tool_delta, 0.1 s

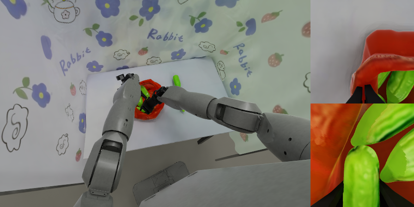R -90 924 375, -66 72 -21, 28 50 82, 42. L -181 843 446, -30 94 14, 81 17 57, 2. Base. Head -26 65. Camera 954, 0 91 42, 100 0 0

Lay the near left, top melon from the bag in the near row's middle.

R504498497501504498493 L500500500500500500498 B500500500
